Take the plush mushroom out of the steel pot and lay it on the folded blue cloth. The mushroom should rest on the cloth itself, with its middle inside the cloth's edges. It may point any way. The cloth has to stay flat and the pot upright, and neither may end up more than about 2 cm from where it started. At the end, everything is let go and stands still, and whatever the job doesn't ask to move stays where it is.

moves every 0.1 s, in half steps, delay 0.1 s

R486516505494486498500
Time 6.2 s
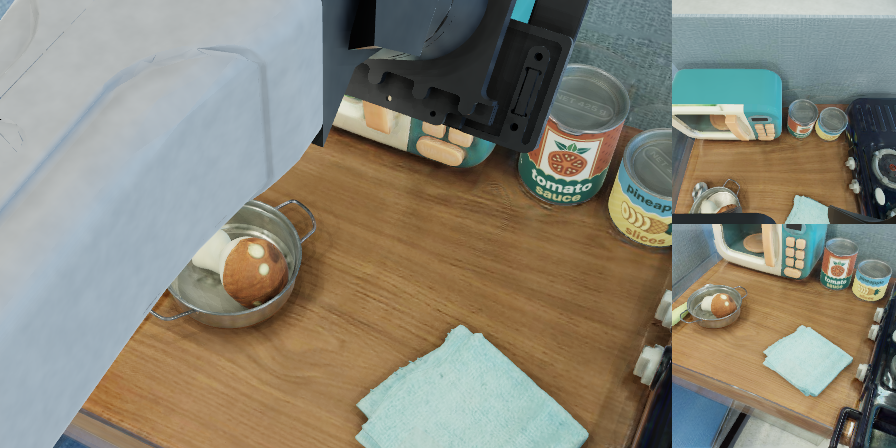C554 R511594341531565570592499460074

R472534509488472499500
R461550514484460497492
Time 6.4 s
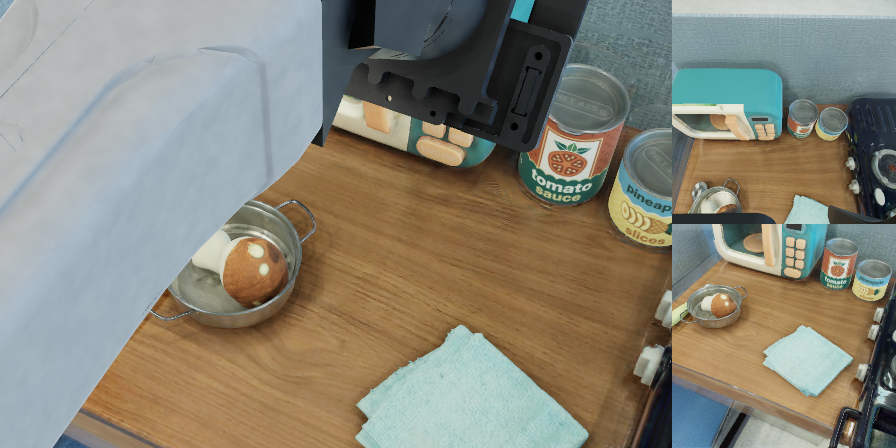C554 R511594342530565570592498462074

R455564516480452499492
R453582514474450499494
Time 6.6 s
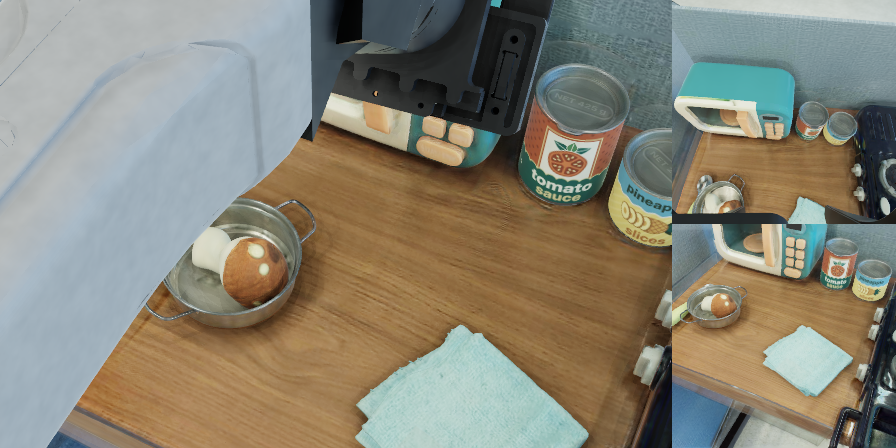C554 R508595343525565572596496471066

R453590512470448500500
R452592508470448498493
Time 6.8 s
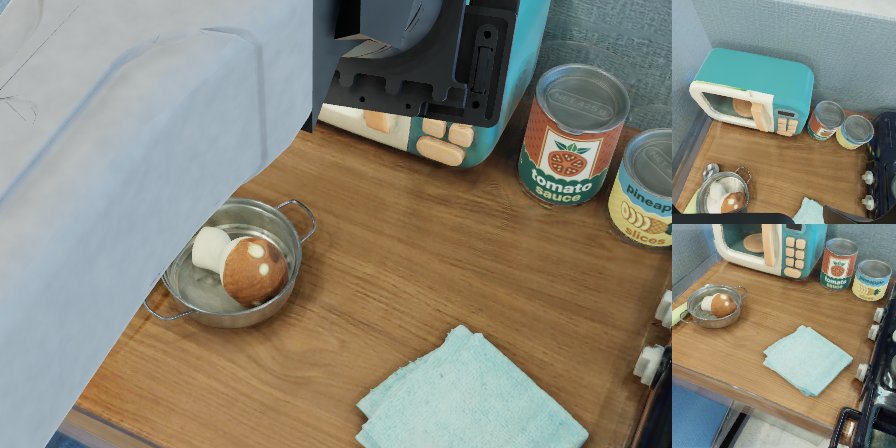C554 R505598344517568572598494482062

R452588506472448497500
R452588502472448499493
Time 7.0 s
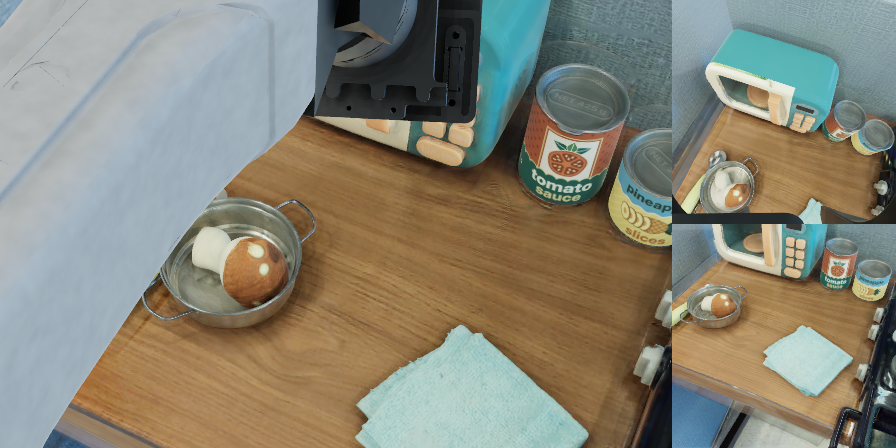C554 R501603345509571570600493495058

R454590502472448499500
R454592500470448500494
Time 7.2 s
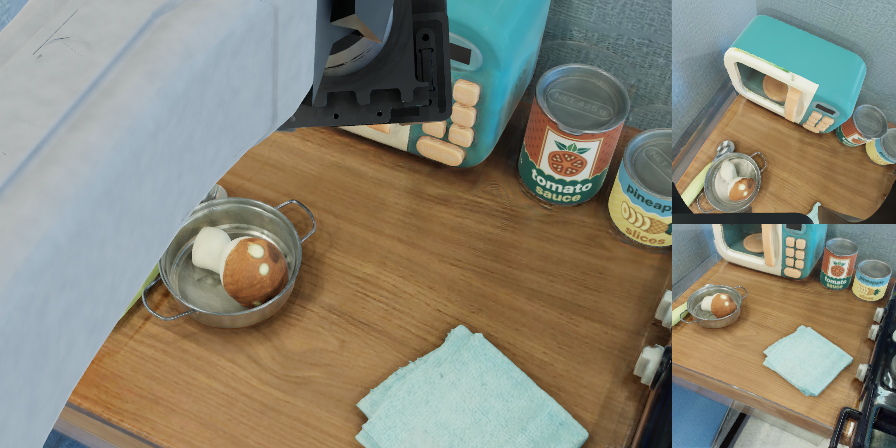C554 R498607347501574567599492508055

R454592496470448500500
R454592492468446500494
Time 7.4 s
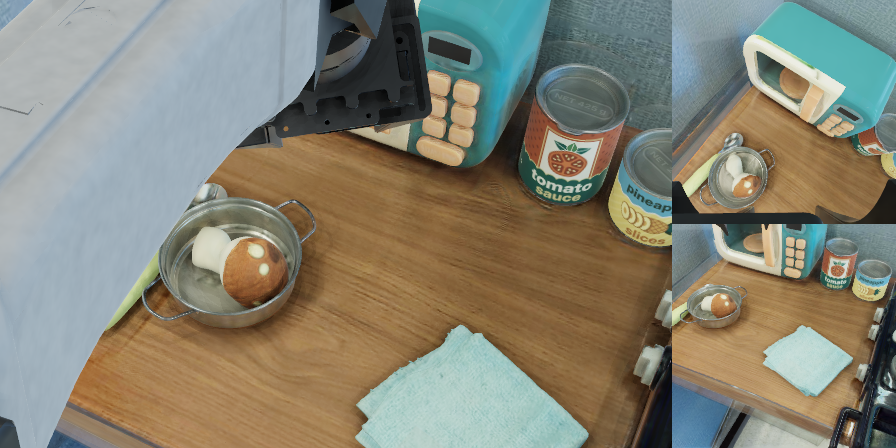C554 R495612348494577563598491520051

R453590490470446498500
R455588490470446498494
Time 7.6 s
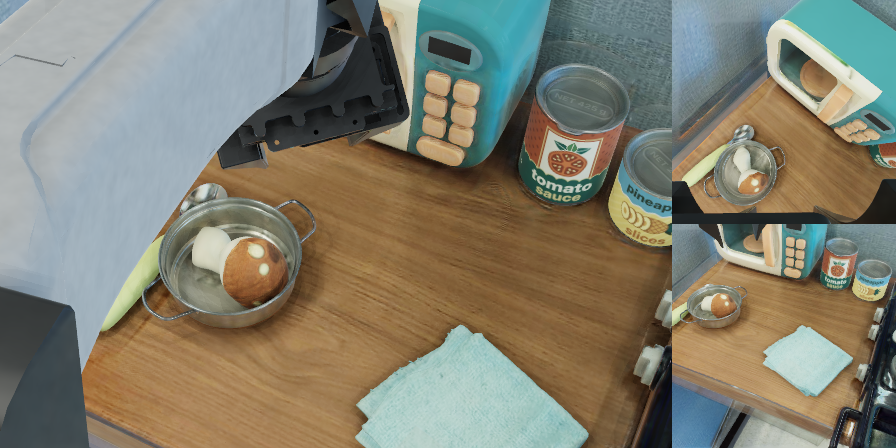C554 R492617348487581558594492533047

R458584492472448497500
R462578492472450499494
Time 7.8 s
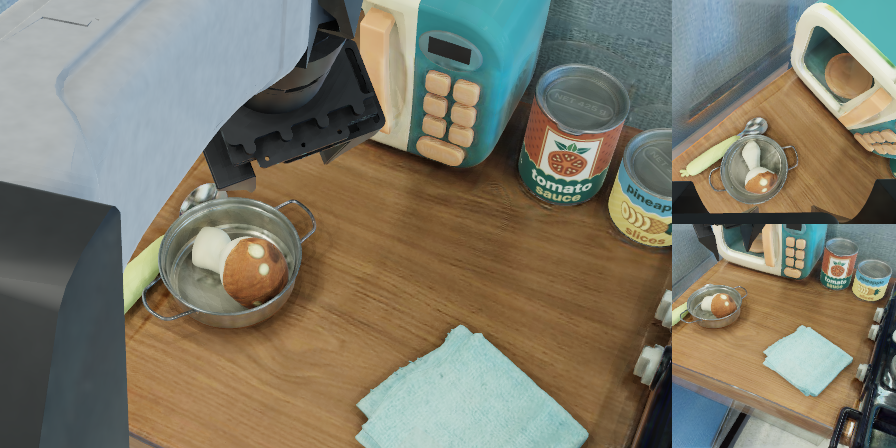C554 R488624348479585549588494548041

R470566494476456499500
R474552495482462499500
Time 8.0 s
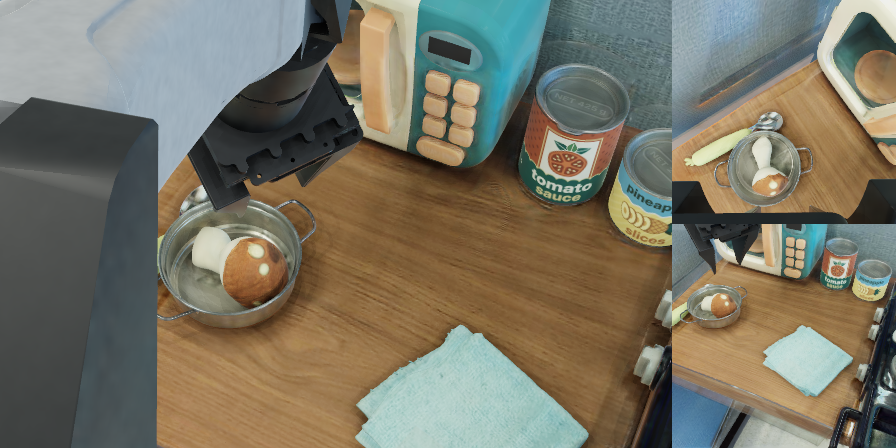C554 R486628348476587543583496555040

R484534493486474499500
R486532491488478501500
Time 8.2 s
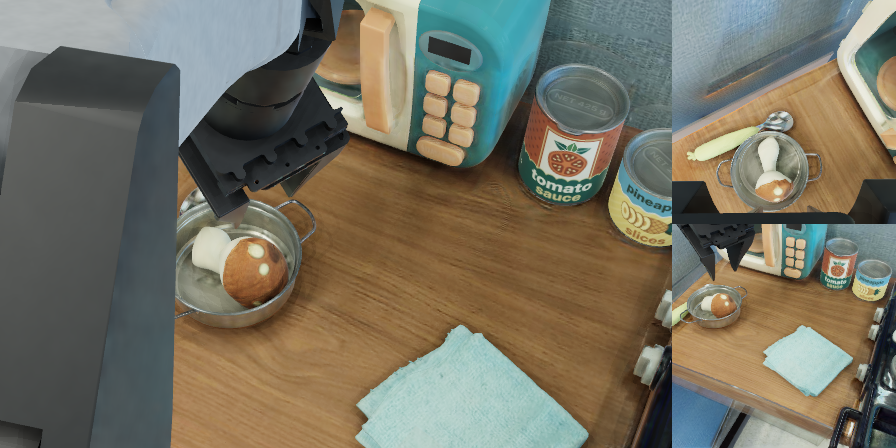C554 R485631348473588538578497562038

R486532493486480501500
R486534491486480501500
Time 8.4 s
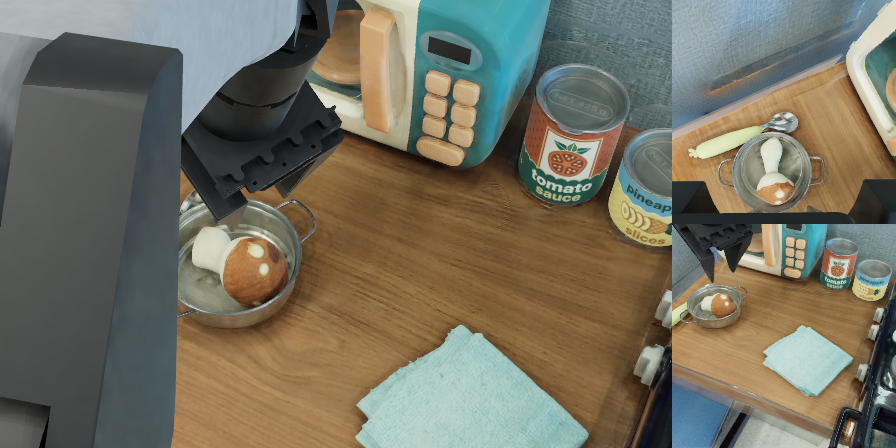C554 R484632348472589536576497566038

R484536491486482501500
R485536489486482501500
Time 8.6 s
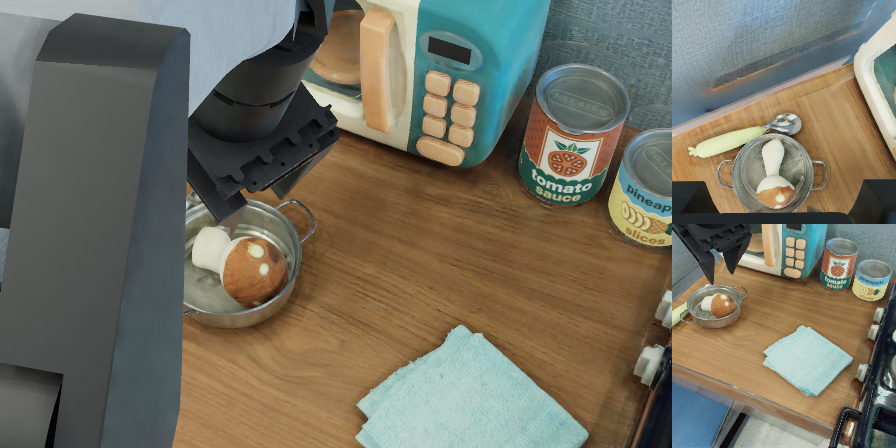C554 R484633348471589534573498569038

R486534491486482501500
R488532491486484503500
